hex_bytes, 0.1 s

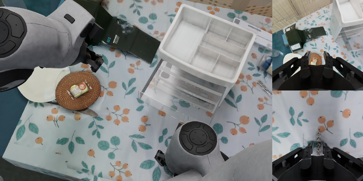R 112 838 155, 0 100 0, 89 1 -46, 26. L -115 596 397, 22 85 47, 76 15 -63, 41. Camera 862, 0 90 44, 100 0 0

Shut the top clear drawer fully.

7FB7FA7548037FF809B2080080080080080080082D
